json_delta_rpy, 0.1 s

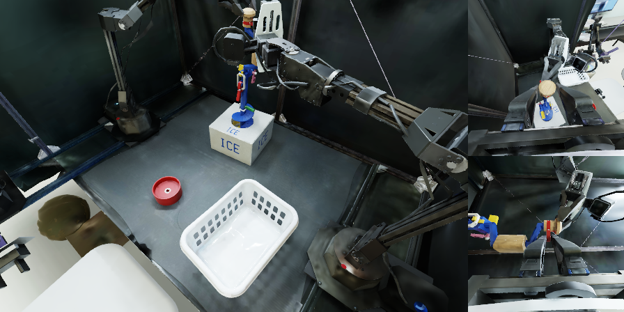R 205 2 460, 61 80 3, -4 -1 100, 7. L 208 37 486, -22 -88 -43, -97 24 1, 37. Camera -345 -354 654, 54 42 -73, 62 -79 0

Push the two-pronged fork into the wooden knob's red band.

{"right": {"position": {"x": -0.2, "y": -0.3, "z": -0.6}, "rotation": {"roll": 0.5, "pitch": 0.1, "yaw": -0.1}, "grip": 0.00}, "left": {"position": {"x": 0.2, "y": 0.0, "z": -0.6}, "rotation": {"roll": 0.0, "pitch": -0.1, "yaw": 0.1}, "grip": 0.00}}
